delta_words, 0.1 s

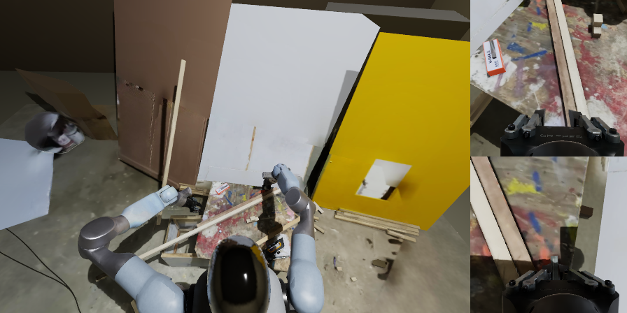R 207 1224 759, -26 95 15, -4 -17 98, 10. L -213 1117 545, 47 87 16, 31 0 -95, 36. Camera 1250, 0 75 67, 100 0 0

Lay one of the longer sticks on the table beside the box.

R left 35 up 29 away 4 cw 1 close 10 L right 0 open 1
